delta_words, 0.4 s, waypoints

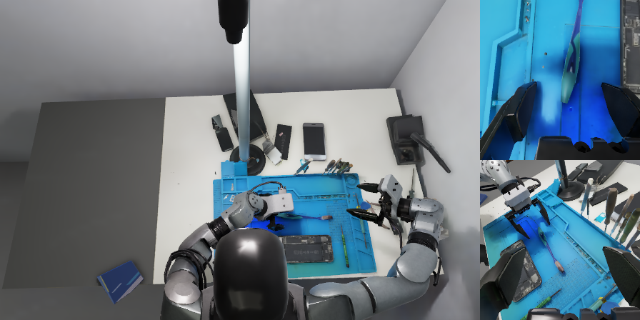R 303 885 276, -82 45 35, 50 27 82, 82. L 117 1012 265, 61 79 1, 6 -4 -100, 69. Camera 1028, 0 92 40, 100 0 0

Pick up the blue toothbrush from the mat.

R right 1 down 1 tipaway 0 L right 14 up 3 away 4 tipaway 1 cw 8 open 1
